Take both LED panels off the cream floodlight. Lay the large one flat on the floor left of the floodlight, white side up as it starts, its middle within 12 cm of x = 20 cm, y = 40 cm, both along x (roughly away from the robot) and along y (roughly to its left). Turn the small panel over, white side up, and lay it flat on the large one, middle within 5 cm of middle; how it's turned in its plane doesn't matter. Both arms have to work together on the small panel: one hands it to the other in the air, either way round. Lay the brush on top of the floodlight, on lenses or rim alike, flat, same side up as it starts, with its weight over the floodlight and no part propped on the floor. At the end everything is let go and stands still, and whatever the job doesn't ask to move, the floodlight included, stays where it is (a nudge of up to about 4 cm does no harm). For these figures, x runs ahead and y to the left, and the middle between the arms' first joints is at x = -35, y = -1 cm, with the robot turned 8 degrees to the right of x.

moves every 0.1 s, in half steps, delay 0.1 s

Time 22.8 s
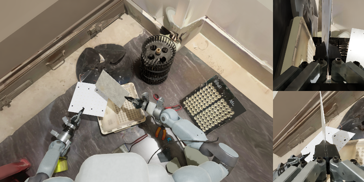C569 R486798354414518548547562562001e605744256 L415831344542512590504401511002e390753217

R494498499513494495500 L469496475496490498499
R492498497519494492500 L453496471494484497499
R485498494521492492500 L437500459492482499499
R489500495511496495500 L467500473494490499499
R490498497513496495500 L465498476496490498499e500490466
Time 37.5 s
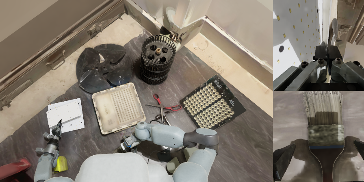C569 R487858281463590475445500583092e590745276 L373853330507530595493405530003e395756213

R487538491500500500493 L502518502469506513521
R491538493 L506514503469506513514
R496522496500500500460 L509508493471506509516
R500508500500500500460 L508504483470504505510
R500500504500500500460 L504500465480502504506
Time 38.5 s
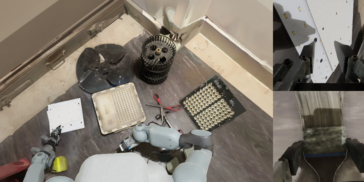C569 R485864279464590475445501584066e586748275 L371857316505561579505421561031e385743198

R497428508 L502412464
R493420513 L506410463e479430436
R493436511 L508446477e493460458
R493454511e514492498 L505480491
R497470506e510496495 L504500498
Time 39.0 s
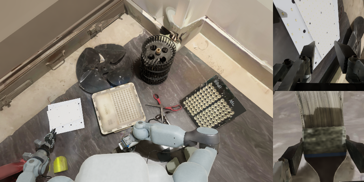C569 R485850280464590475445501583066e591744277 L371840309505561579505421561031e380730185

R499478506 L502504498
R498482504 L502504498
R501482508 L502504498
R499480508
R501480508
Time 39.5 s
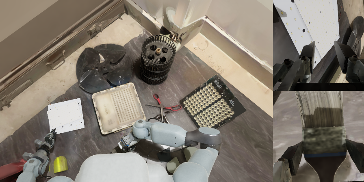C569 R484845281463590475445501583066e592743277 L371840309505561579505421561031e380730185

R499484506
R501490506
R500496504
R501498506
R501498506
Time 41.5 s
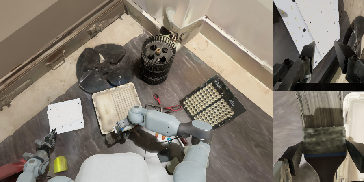C569 R475842305461590479455501589066e582743285 L371840308506561579505421561031e380730185

R474498575502510500490
R474500573500510500490
R474498575500510500490
R476500575500510500490
R476502575500510500490
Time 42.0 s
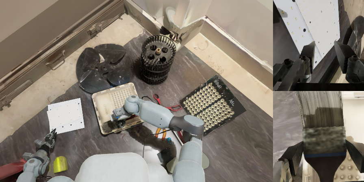C569 R469842322459590483462501593066e572743291 L371840308506561579505421561031e380730185

R477502569500508500490
R483516562
R484532556502504500490
R492538537e454508503
R500536522
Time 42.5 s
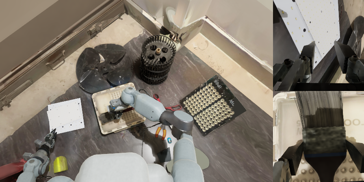C569 R463846337458590485467500594066e560742295 L371840308506561579505421561031e380730185

R501522508498502500522
R500510502500500500522
R498500500500500500520
R498500500500500500507
hold
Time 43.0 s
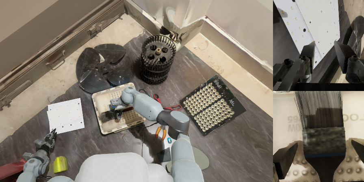C569 R463850339458590485467500595087e557743295 L371840308506561579505421561031e380730185

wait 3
R517458506
R536418512
R545392523
R538390518
R519434508
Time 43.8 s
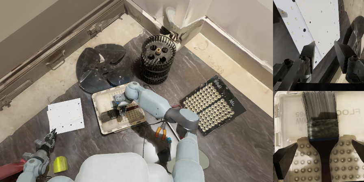C569 R471835341459590485468501595087e566739297 L371840308506561579505421561031e380730185

R504474504
R499500494
R502502496
R504504498
R504504498
R504504498
R504504496
R502504496
R502502498
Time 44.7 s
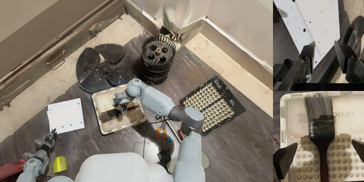C569 R472829342458590485467500595087e570736297 L371840308506561579505421561031e380730185

hold
hold
hold
hold
hold
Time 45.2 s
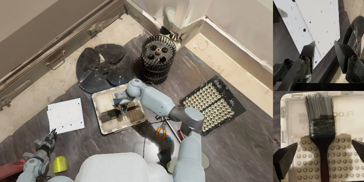C569 R472829342458590485467500595087e570736297 L371840308506561579505421561031e380730185

hold
hold
hold
hold
hold
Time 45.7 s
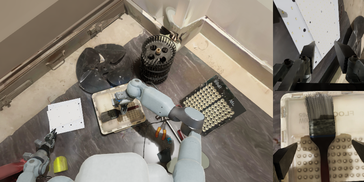C569 R472829342458590485467500595087e571736297 L371840308506561579505421561031e380730185

hold
hold
hold
hold
hold
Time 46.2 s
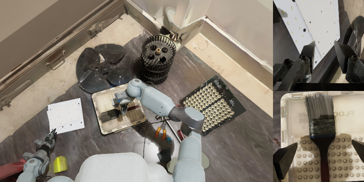C569 R472829342458590485467500595087e571736297 L371840308506561579505421561031e380730185

done
